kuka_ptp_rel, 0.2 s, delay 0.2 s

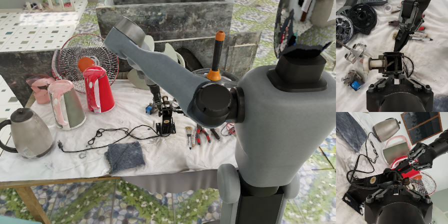R joints -24 77 -42 72 -30 10 -1, 503 265 149, 39 90 -21, 45 1 89, 11. L joints 124 45 -55 -81 -49 6 46, 503 336 153, 4 -17 -98, -100 -3 -4, 13. Camera -568 372 1040, 76 -5 -65, -7 -100 0

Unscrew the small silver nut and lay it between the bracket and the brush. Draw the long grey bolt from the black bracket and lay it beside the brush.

R: PTP_REL {A1 -0.10, A2 0.67, A3 -1.84, A4 -2.74, A5 -6.83, A6 -0.86, A7 7.48}
R: GRIP(0.0)
L: PTP_REL {A1 0.00, A2 -0.02, A3 -0.03, A4 -0.01, A5 -0.03, A6 -0.06, A7 0.01}
L: GRIP(0.0)
